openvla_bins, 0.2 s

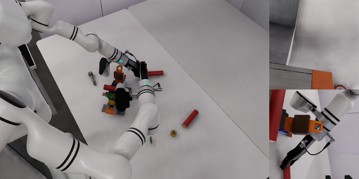R 32 -91 955, -3 -56 83, -1 -83 -56, 28. L 52 -81 1174, 72 38 58, -4 -81 58, 37. Camera 935, 0 -57 -82

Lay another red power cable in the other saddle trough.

128 128 128 128 128 128 110 131 129 131 128 129 128 115
